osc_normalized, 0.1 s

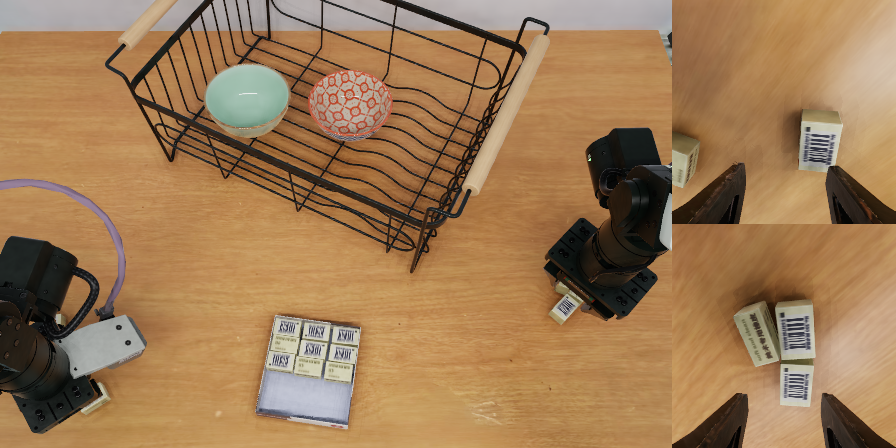R 285 -297 48, 8 0 -100, -72 -69 -5, 40. L 174 292 37, 9 8 -99, -80 -59 -12, 45. Camera 0 -9 721, 49 0 -87, 0 -100 0

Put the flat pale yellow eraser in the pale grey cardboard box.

[0.000, 0.000, 0.000, 0.000, 0.000, 0.000, 0.13, -0.002, 0.001, -0.002, 0.001, 0.005, -0.002, 0.03]
